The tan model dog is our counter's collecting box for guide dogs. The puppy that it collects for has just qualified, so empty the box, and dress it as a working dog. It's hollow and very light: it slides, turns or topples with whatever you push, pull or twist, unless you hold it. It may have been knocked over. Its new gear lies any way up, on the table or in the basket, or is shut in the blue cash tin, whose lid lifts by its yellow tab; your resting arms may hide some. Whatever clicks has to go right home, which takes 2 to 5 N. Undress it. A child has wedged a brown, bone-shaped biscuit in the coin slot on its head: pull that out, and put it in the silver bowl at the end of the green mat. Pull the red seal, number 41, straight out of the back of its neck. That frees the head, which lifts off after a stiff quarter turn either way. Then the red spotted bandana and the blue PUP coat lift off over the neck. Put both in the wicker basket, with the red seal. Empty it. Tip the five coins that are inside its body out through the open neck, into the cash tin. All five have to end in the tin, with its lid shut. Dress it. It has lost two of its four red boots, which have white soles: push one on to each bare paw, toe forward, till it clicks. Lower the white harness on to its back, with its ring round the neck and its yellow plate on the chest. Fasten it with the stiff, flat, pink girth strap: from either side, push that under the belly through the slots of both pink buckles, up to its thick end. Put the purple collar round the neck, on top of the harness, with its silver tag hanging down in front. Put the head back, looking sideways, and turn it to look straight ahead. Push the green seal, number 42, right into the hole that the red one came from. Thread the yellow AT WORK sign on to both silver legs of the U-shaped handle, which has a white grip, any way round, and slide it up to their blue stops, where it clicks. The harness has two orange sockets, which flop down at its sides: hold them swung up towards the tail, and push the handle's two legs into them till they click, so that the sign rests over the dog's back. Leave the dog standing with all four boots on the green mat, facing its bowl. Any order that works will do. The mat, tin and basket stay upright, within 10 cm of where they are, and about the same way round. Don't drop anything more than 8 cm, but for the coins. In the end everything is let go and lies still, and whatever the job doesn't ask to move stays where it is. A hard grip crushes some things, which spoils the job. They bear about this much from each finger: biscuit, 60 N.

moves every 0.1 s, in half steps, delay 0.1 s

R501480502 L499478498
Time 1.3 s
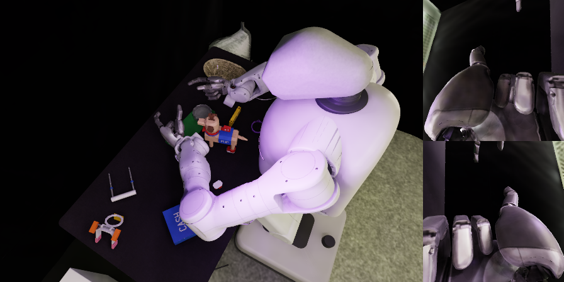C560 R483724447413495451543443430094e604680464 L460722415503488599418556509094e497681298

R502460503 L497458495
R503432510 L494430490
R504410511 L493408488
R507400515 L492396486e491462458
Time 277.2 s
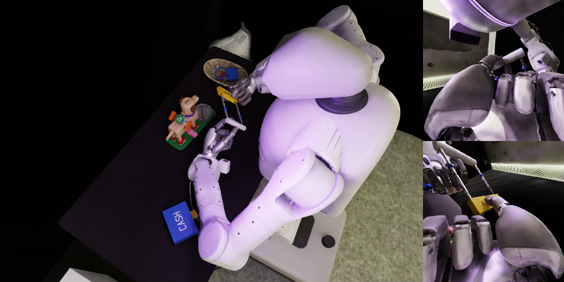C560 R520702418462463415560421508011e622660471 L523700384580444521493527596014e511691280

R502500485
R503498482
R502498485
R502498485
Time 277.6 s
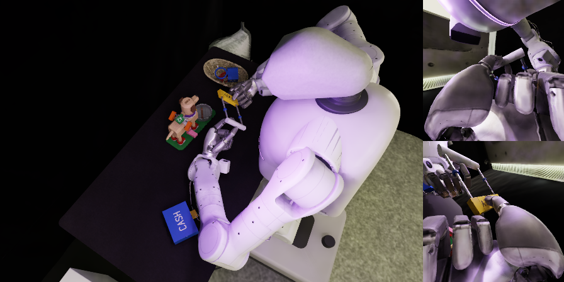C560 R521702415462463415560420508011e622660471 L523700384580444521493527596014e511691280

R503498482
R503498482
R502498485
R501498483
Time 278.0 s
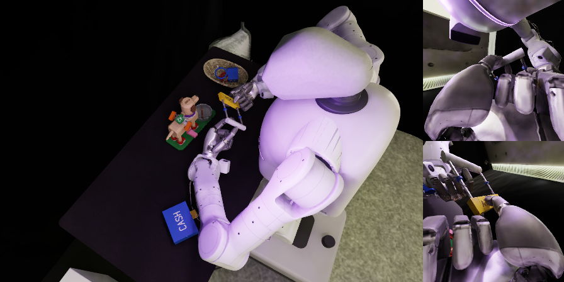C560 R522702411462463415560420508011e622661471 L523700384580444521493527596014e511691280

R503498482
R503498482
R503498482
R503498482
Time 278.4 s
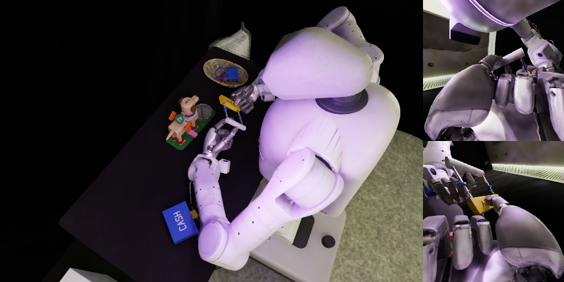C560 R522702408462463415560420508011e622661471 L523700384580444521493527596014e511691280

R501498483
R502498485
R503498482
R503498482
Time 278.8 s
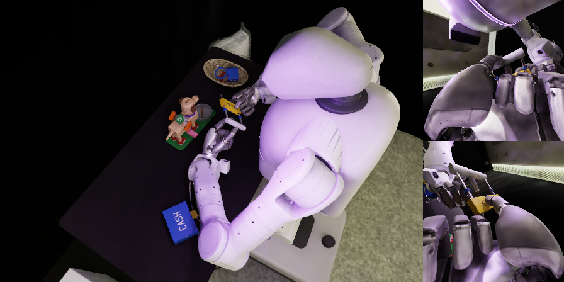C560 R523702404462463415560420508011e621662471 L523700384580444521493527596014e511691280

R502498485
R504498484
R500500500500500500492
R500500500500500500492
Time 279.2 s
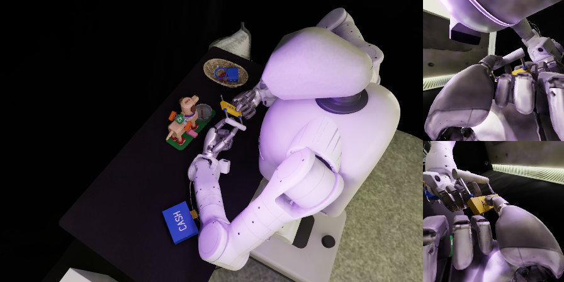C560 R523702402462463415560420508011e621662471 L523701384580444521493527596014e511691280

R501498495
R501498495
hold
hold
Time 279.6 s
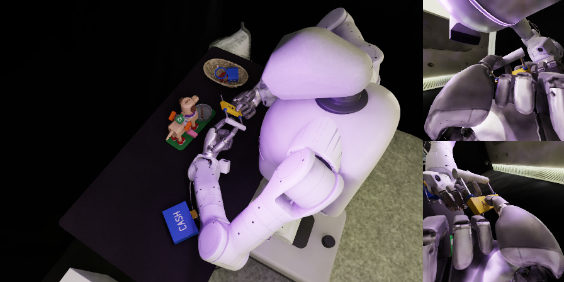C560 R524702402462463415560420508011e621662471 L524700384580444521493527596014e511691280

R499498498496502500492
R499496494494502501492
R500496493
R500498493
R501498495
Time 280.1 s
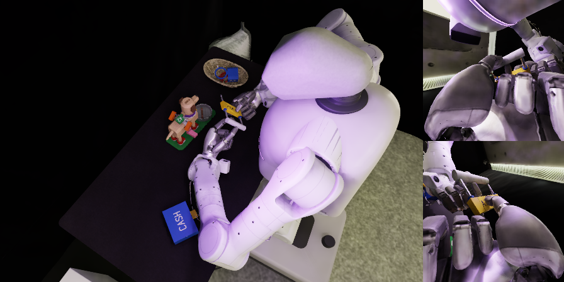C560 R523702401461461416560421509011e620663471 L523700384580444521493527596014e511691280

R500498493
R501498490
R500500500
R500500500500500500492
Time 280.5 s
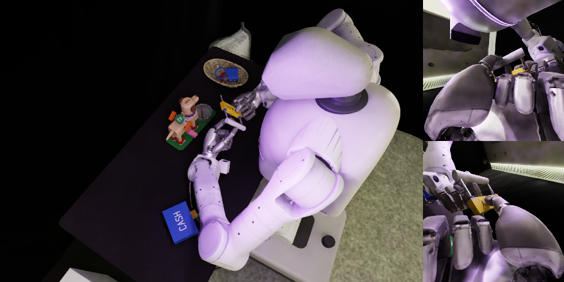C560 R523702401461461416561421509011e620663471 L523700384580444521493527596014e511691280

hold
hold
hold
hold
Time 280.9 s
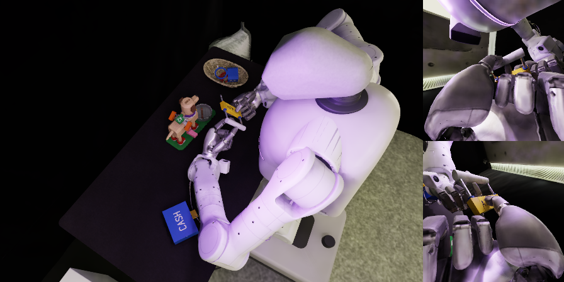C560 R523702401461461416560421508011e620663471 L523700384580444521493527596014e511691280

L501500502501500502536
L501500502501500502536
R497500495 L484510496500498500524
R496502493497498502492 L464522491e523524503
R493504492 L461520489500500500500e522524506
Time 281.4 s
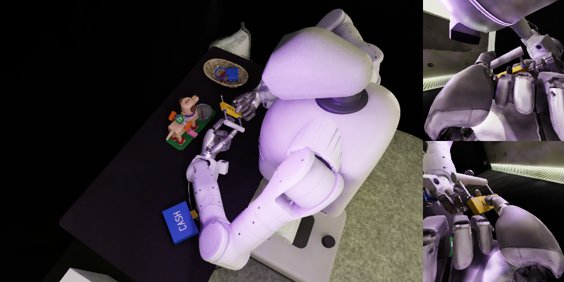C560 R523702400462460416561421510011e619664471 L520703383581445522492527596045e512692280

R491502489495498503492 L461514489499500503500
R489502486494498506492 L464488491497498514500
R490504483494496506492 L467460492496496524500
R489506481493496504492 L454438490493494535500e486462464
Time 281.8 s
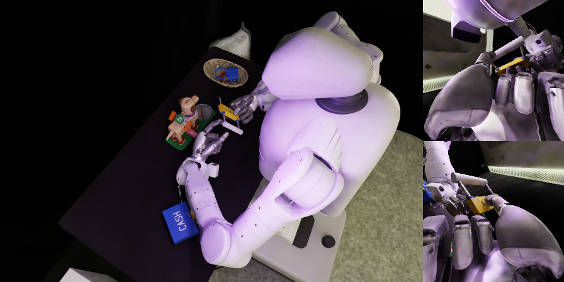C560 R521703397465456417563424514011e614667470 L512701381585454524488528595045e512690278

R486506480493496504492 L446424488489492544500e482450462
R485504479492496507492 L445422486490492546500
R485504474491494508492 L445422486489492544500
R485506474491494508492 L456438489492494533500
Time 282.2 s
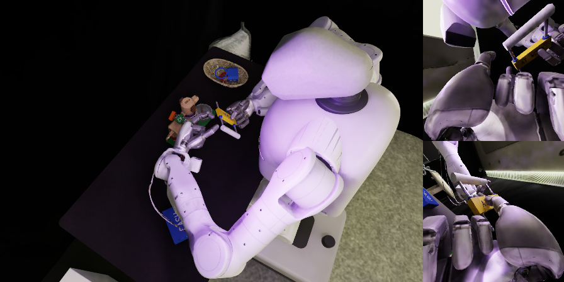C560 R518704392471450418566428520011e608671468 L501685379594487532473530592045e507680272

R484506477492496507492e483538482 L469454491495496526500
R487506478493496504492e490536483 L491476482499498514500
R488508479493496504492 L507490473
R490504483493496504492 L512522465
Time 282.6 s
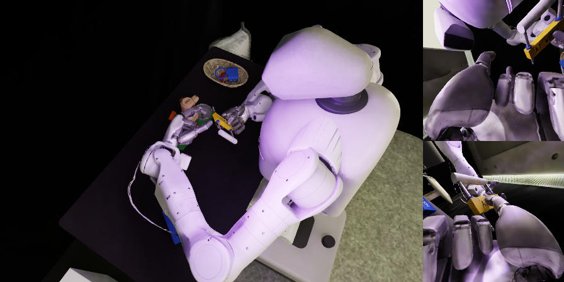C560 R515706387476445420568432526011e603677465 L498679375594498533468528590045e507673267

R491502485493496504492 L512546458499500498500
R490504487495496503492 L514566457496498498500
R492502486496498505492e500528484 L510576459496496498500
R493502488496498505492e505530485 L513566471
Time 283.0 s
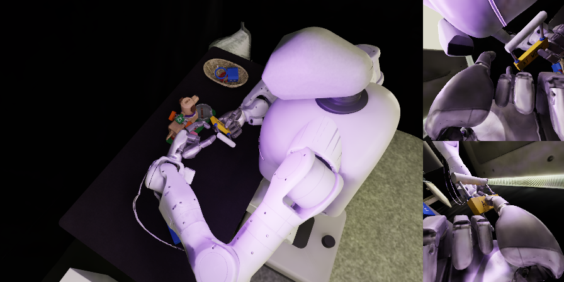C560 R512706384480442421570435530011e600681462 L501692366594498535467531589045e510672262

R495506491 L518552483497498499500
R495502491497498502492 L525534495
R495502491 L532522502
R497500495 L517510501
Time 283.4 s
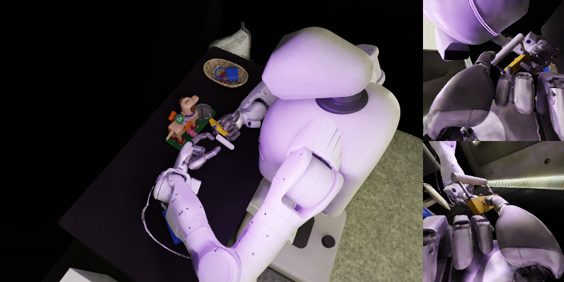C560 R511707382482440422570437533011e600684460 L506701364593498536467532589045e512672261

Re507510496
Re507510496
hold
hold
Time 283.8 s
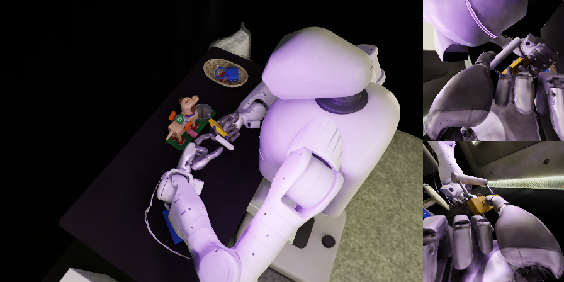C560 R511707382482440422570437533011e600686460 L507701364593498536467532589045e512673261

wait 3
L509502504505506501500
L519502508510512501500
L522500510507510500500
L525500511
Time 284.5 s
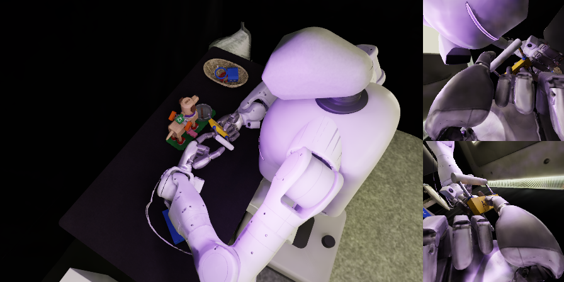C560 R511707382482440422570437533011e600686460 L509701365595498530472527592045e512675262

L525500511e514516496
L521500508e517518497
L516502504499502498460
L511502503499502498460
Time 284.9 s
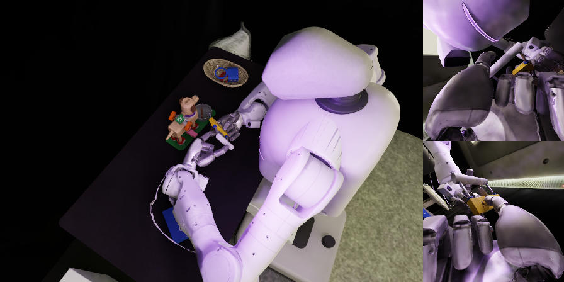C560 R511707382482439423570437533011e600686460 L513701367595497530472527592018e514678262

L503502501500500500484
L503502501500500500487
L503500501500500500487
L500500500500500500487
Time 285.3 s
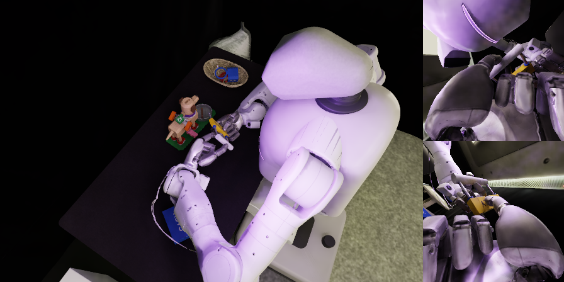C560 R511707382482439423570437533011e600686460 L514701367595497530472527592016e514678262

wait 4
R500500500500500500532
R500500500500500500532
R503508510500500500524 L492484502495500508490
R505516520 L483470503492498514490
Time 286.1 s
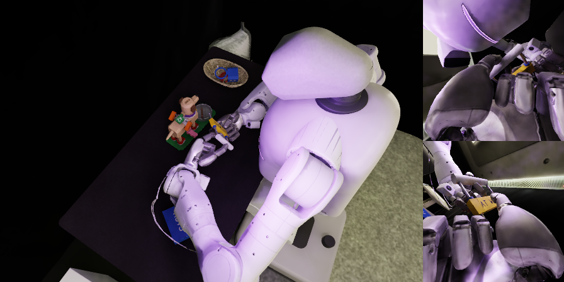C560 R511707383482440422570437533037e601686459 L513700367596500530472528592016e514676262

R507524531e519512496 L468450505490496527490e494472490
R507528535e522514494 L458436509487496536490e488466491
R506526534 L454438509487496540490
R506524529498502497500 L451444508487498545490
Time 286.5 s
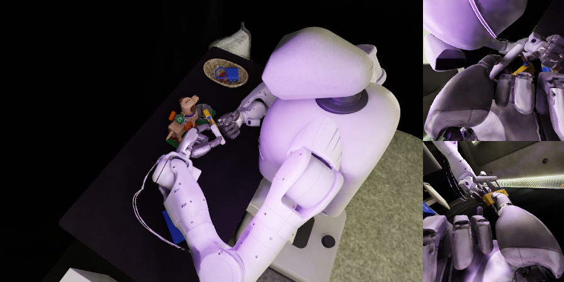C560 R513713389482440422570437533038e604687459 L505688369591526531462528588016e511671261

R496518524496508489500 L447466509489498551490
R487512517497514483500 L445488510491498555490
R481514516497518476500 L444502512494502557490
R475516517495522468500 L440510513497504560490e478486518
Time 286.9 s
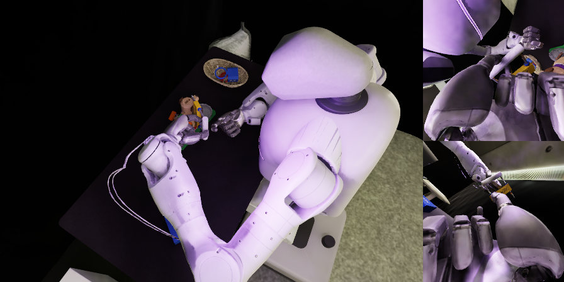C560 R510716393467441426565429528038e606687460 L493685371572564528452516586016e507667263

R477514516494522471500e522502501 L442512512500508558490e479482515
R480512514495520475500e519504500 L442512512501510560490
R480512514495518473500 L444512512503516559490
R479512515495518473500 L446512511503520556490
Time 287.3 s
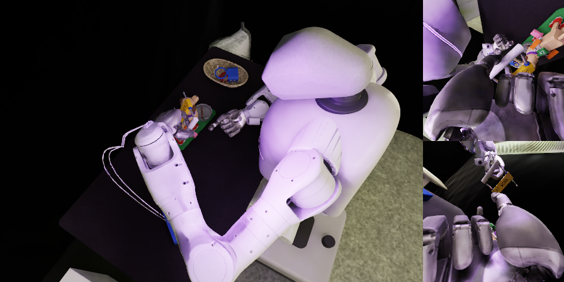C560 R505718396444448436551417522038e609687460 L480688373538589523457494590016e503665267

R479512515496520474500 L446512511503524556490
R479512512496518474500 L447512513502528555490
R479512512495518475505 L449512512500532551490e472408508
R480512514495520475505 L448510510498536550490e471366510
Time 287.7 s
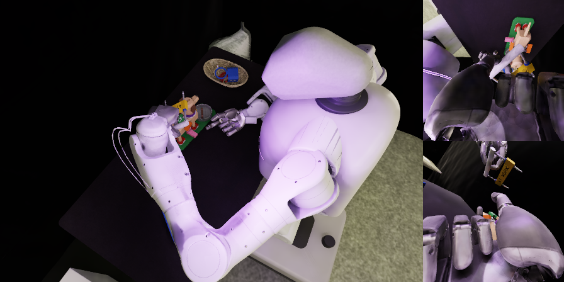C560 R500721399426459447537409519040e610687460 L470691377506598521481481596016e499659271

R480512514496518474505 L436514506494540557490e474352527
R479510512496518474500 L427522502490546562490e478352546
R478510513495520473500 L420542499485552565490e477382558
R476514514494522471500 L418560495481552565490e479416566
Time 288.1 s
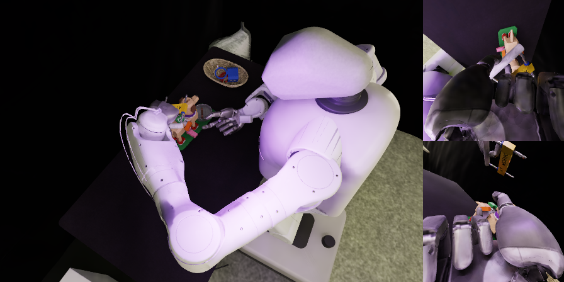C560 R496723402412474460520404518044e608688459 L461696379479596519512484598016e494641278

R474514515494524471500 L433574501477548556490e479454571
R474514515493524469500 L454578509478538541490
R479512512496518474500 L468566510481528530490
R483508510498514480500 L479556508485520521490
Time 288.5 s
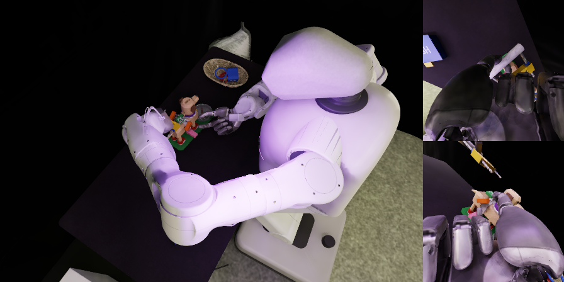C560 R490726405403493476502402520044e604692456 L449712380452586514543510590016e490632292

R486508508497512483500 L484542505490514515490e495466559
R488506507496510486500 L489530504491510512490e500460558
R493504504499506494500 L493512504495504508490
hold
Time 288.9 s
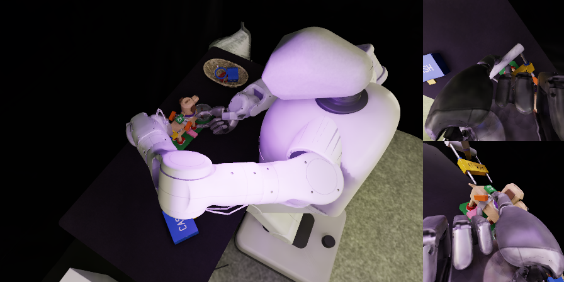C560 R488727406402502483494403522044e600694453 L447719381445583512548519586016e489628301

hold
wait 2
R485504502501500497500
R469508502
R466504497501500497500
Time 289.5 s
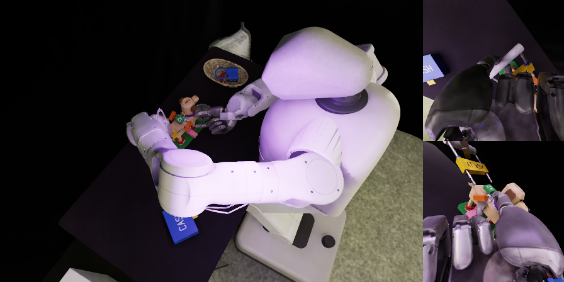C560 R484728407402503483493403522044e598694452 L447719381445583512548519586016e489628302

R466500494
R474502492e468488498
R480504491e473486502
R486500492500500500492
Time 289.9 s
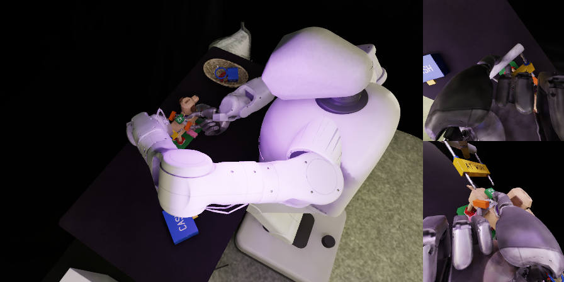C560 R479729406402504483493403521044e592693450 L447719381445583512548519586016e489628302

R489502490500500500492
R492500491500500500493
R492498491
R490496492500500500489
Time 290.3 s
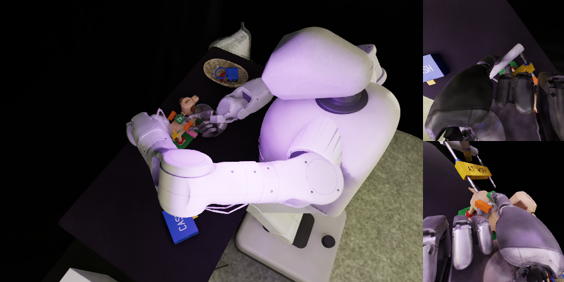C560 R477729403402504483493403522034e589693450 L447719381445583512548519586016e489628302

R490494492500500500491e483486503
R495498496500500500474e485484507
R498502501500500500477
R500506500500500500490
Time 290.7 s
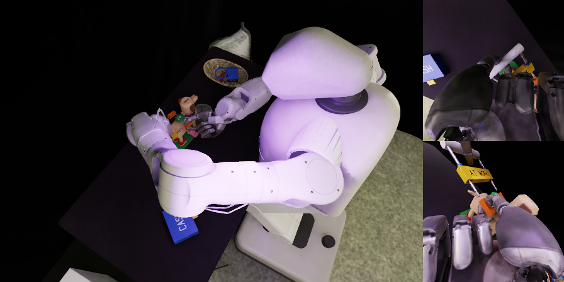C560 R475729402402504483493403522012e587692449 L447719381445583512548519586016e489628302

R497506499500500500490
R499504498500500500490
hold
hold
